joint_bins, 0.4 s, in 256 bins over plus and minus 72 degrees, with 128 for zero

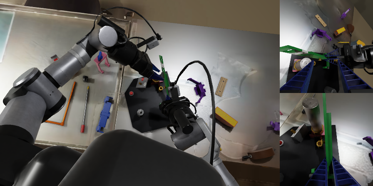R joints -18 -29 46 -98 -9 43 -68, 391 -48 62, 59 39 -71, 57 -82 2, 14. L joints -44 31 -28 -62 95 66 125, 431 21 171, 7 -82 -57, -67 -46 58, 59. Camera 140 -1 973, 23 9 -97, 35 -94 0

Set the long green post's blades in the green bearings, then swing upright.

128 129 128 132 127 124 128 0 128 128 128 128 128 128 128 147
